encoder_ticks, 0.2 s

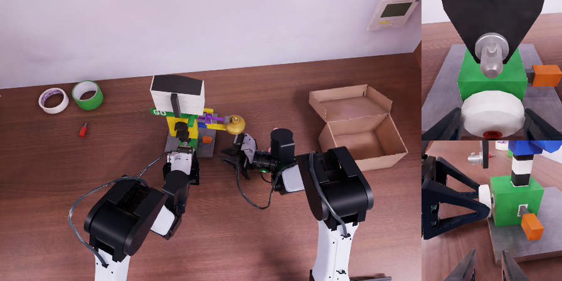R joints 6 121 45 49 -58 -23, 398 -56 65, 37 90 -24, 93 -38 -1, 21. L joints -33 124 37 71 -19 -5, 423 51 47, 94 -21 -27, -21 -98 0, 46. Camera -1 1 919, 47 -3 -88, -9 -100 -2
2118,3421,2558,2606,1385,1785,21,1677,3460,2466,2853,1835,1994,46

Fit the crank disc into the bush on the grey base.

2118,3421,2558,2606,1385,1785,20,1679,3470,2485,2848,1836,1996,0
